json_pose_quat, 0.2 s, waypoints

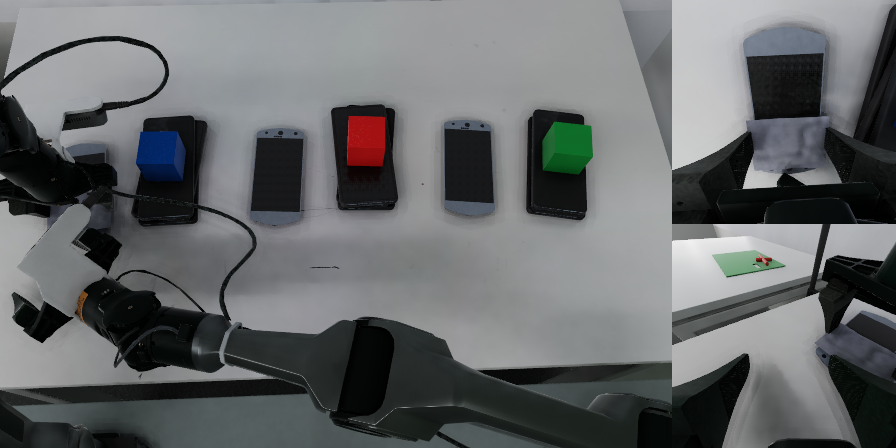R 235 368 23, 48 74 -47, 84 -54 0, 93. L 330 348 20, 6 1 -100, 14 -99 0, 81. Camera -13 11 728, 40 -2 -92, -2 -100 1
{"right": {"position": [0.235, 0.368, 0.023], "rotation": [0.247, -0.752, -0.410, -0.452], "gripper": 0.093}, "left": {"position": [0.330, 0.348, 0.020], "rotation": [0.004, -0.997, -0.068, -0.032], "gripper": 0.081}}

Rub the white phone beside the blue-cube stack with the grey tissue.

{"right": {"position": [0.240, 0.362, 0.016], "rotation": [0.235, -0.765, -0.406, -0.441], "gripper": 0.094}, "left": {"position": [0.335, 0.349, 0.026], "rotation": [0.002, -0.997, -0.070, -0.029], "gripper": 0.077}}
